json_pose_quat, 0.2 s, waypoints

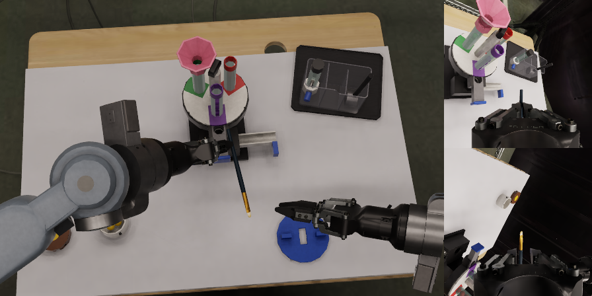R 376 -70 227, 28 92 -27, -46 38 80, 22. L 480 13 254, 35 -61 -71, -12 -78 61, 5. Camera 175 44 1147, 32 -2 -95, -7 -100 0
{"right": {"position": [0.376, -0.070, 0.227], "rotation": [0.257, -0.111, 0.790, 0.545], "gripper": 0.022}, "left": {"position": [0.480, 0.013, 0.254], "rotation": [0.329, 0.925, 0.004, 0.190], "gripper": 0.005}}

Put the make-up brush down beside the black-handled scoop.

{"right": {"position": [0.377, -0.061, 0.225], "rotation": [0.256, -0.110, 0.790, 0.547], "gripper": 0.021}, "left": {"gripper": 0.000}}
